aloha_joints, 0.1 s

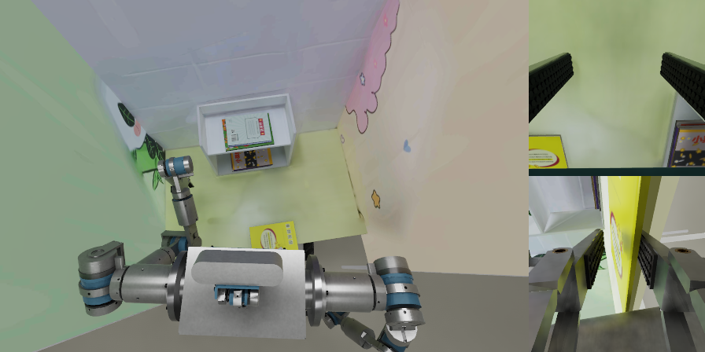R joints 71 -71 -141 -49 21 -61 83, 120 -112 14, 80 58 -15, -17 -3 -99, 30. L joints 58 108 82 97 -156 127 -88, 346 310 160, -1 0 -100, 99 17 -1, 81. Camera 55 -48 1349, 32 2 -95, 4 -100 -1
[1.015, 1.877, 1.434, 1.700, -2.727, 2.209, -1.529, 0.87, 1.237, -1.246, -2.455, -0.853, 0.365, -1.062, 1.446, 0.32]

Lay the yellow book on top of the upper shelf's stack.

[1.015, 1.877, 1.434, 1.700, -2.727, 2.209, -1.529, 0.86, 1.215, -1.222, -2.447, -0.916, 0.371, -1.028, 1.438, 0.12]
